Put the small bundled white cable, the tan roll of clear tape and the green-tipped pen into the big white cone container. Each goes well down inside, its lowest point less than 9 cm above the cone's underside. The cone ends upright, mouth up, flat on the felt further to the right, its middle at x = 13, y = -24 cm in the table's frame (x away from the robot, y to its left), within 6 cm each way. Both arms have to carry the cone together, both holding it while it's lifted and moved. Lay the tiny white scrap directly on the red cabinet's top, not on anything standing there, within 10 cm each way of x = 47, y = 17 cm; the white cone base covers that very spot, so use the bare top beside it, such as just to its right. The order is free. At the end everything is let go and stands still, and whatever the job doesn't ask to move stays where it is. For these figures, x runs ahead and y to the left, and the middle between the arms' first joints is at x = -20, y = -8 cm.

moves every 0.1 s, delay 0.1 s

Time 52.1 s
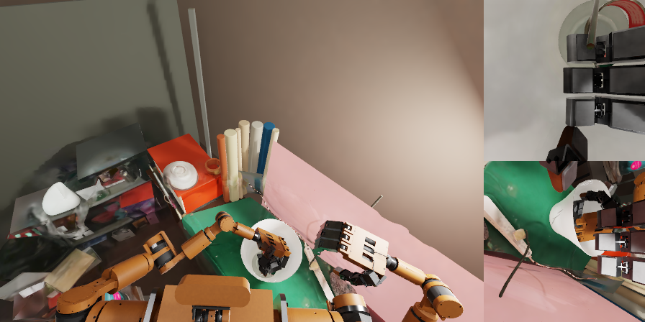C549 R593715316490599501526503403061e647749245 L534770317445558440540581542005e429742318

hold
L499499502500500500513
L498498503500500500513
L497498503500500500514
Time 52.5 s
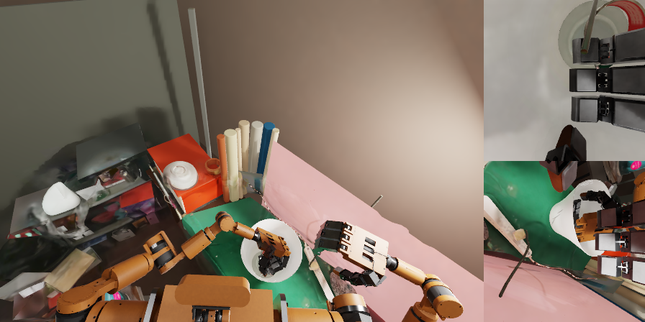C549 R593715316490599501526503403061e647749245 L534769318446558439541581542017e428742318

L497498502500500500513
L498498502500500500514
L498498502500500500514
hold
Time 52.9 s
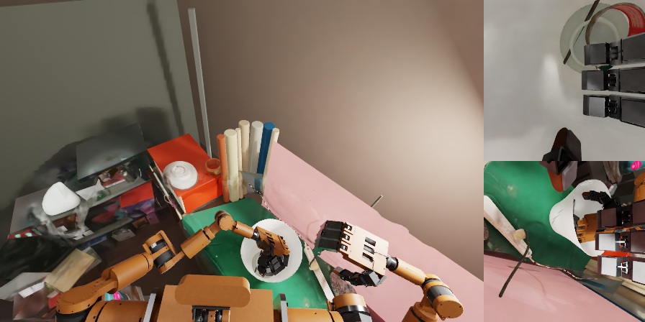C549 R593715316490599501526503403061e647749245 L533769319446558439540582541042e428742319

hold
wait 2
L496494502508504503500
L492488504516507506500
L486483508521509508500
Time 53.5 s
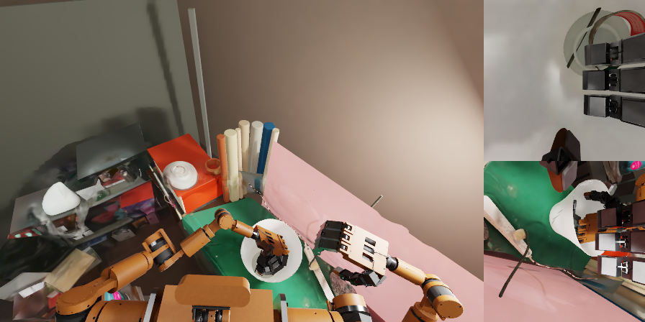C549 R593715316490599501526503403061e647749245 L531767320440562449539578549041e428738322

L482478512524511509500
L480473513523510508500
L480468512522508507500
L481464510516505506500
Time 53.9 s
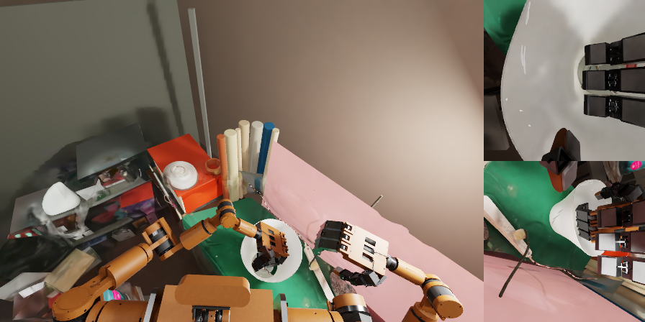C549 R593715316490599501526503403061e647749245 L523755325428567480540563567041e430726328

L483461508511503504500e506475508
L486459507507502503500e505474508
L487459506504500503500
L479463507503503500500
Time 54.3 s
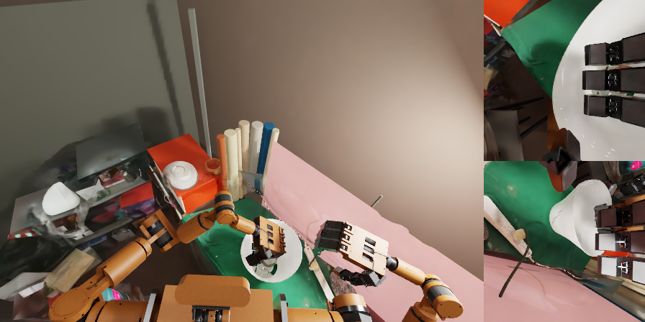C549 R593715316490599501526503403061e647749245 L516739328424564490538557573041e430716333

L471468508502507498500
L459476507502510496500e485512505
L449484506502512495500e479524504
L444490504502511497500
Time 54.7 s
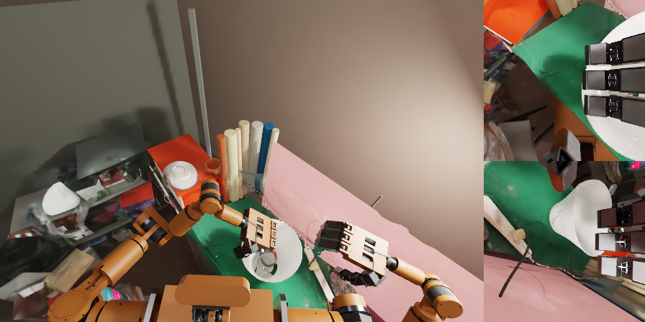C549 R593715316490599501526503403061e647749245 L500727331427569504552551568041e424715336

L442495501503511501500
L443503498504509504500
L443510496505507507500e482515501
L446520494505507511500e488518497
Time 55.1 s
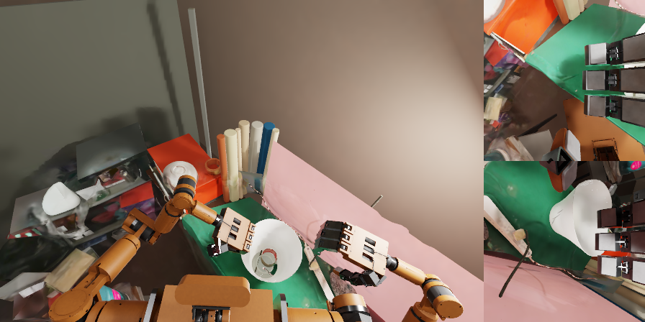C549 R593715316490599501526503403061e647749245 L475728331425564518558550564041e413721339

L449527492504507513500
L456535490504509514506
L461541490504510515506
L469547488504511515500
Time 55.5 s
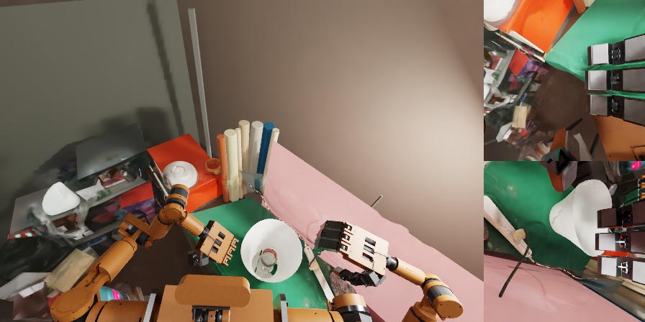C549 R593715316490599501526503403061e647749245 L456742328417546532555557560045e407730337

L477551488503512515500e491528485
L485555488503513515505e494528483
L490557488503514514505
L494557489502513512500
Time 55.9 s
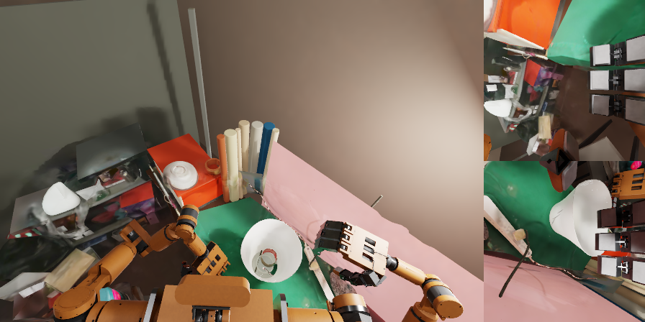C549 R593715316490599501526503403061e647749245 L448765323418526551554566553049e403740331

L498555490502512510500
L500549494501508507500
L501544498501505504500
L504533502
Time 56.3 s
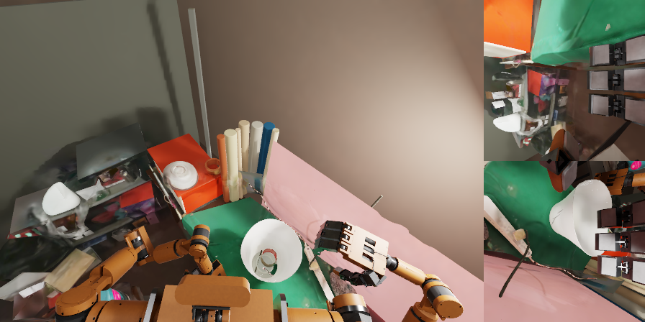C549 R593715316490599501526503403061e647749245 L449787321424516562553570547050e401747326

L506522506
L505513505
L504505503
L502502502
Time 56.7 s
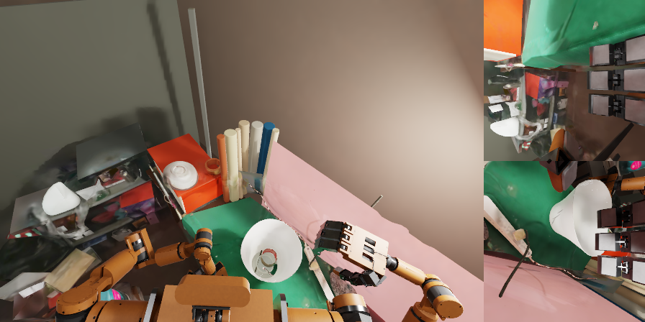C549 R593715316490599501526503403061e647749245 L450793323423515562553571547050e400749324

hold
hold
hold
L501500501
L502500501
